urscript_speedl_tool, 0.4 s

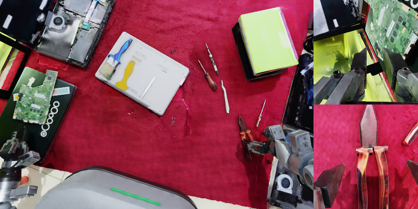R 393 701 -54, -6 97 24, 96 -1 28, 80. L -503 637 -16, -14 37 92, 5 93 -37, 20. Camera 758, 0 99 11, 100 0 0

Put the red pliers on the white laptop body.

speedl(in_tool([-0.018, -0.009, 0.057, 0.00, 0.00, 0.06]), a=5) # right
rq_move(54) # right
speedl(in_tool([0.000, 0.000, 0.000, 0.00, 0.00, 0.00]), a=5) # left
rq_move(201) # left
